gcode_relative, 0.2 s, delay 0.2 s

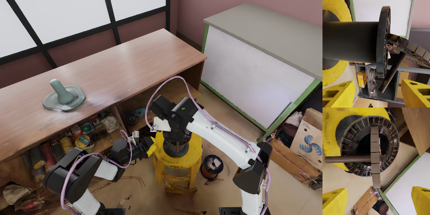R 311 -31 298, 43 -7 -90, 90 -4 43, 69. L 297 77 166, 49 -85 -20, 12 -16 98, 49. Camera -61 23 905, 62 2 -78, -1 -100 -3

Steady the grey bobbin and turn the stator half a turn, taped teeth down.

T1 G91 G1 X0.0 Y0.0 Z0.0 A0.0 B0.0 C0.0 S69.6
T2 G91 G1 X0.0 Y0.0 Z0.0 A0.0 B0.0 C0.0 S50.2
